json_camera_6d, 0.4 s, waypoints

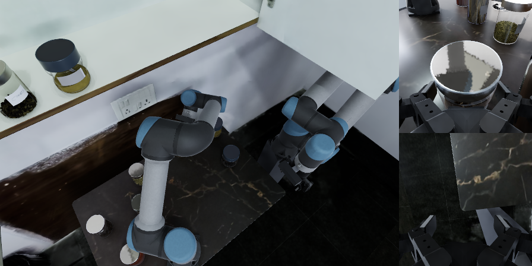R 379 195 958, -1 54 84, -49 -74 47, 85. L -103 64 1248, -28 96 7, -94 -28 18, 85. Camera 1151, 0 -54 -84
{"right": {"position": [0.379, 0.195, 0.958], "rotation": [-0.872, 0.405, -0.275, -0.489, -0.736, 0.468], "gripper": 0.085}, "left": {"position": [-0.103, 0.064, 1.248], "rotation": [-0.192, 0.012, -0.981, -0.942, -0.282, 0.181], "gripper": 0.085}}

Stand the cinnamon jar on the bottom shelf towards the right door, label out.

{"right": {"position": [0.379, 0.195, 0.958], "rotation": [-0.872, 0.406, -0.274, -0.490, -0.735, 0.469], "gripper": 0.085}, "left": {"position": [-0.103, 0.060, 1.241], "rotation": [-0.200, 0.015, -0.980, -0.942, -0.278, 0.188], "gripper": 0.042}}
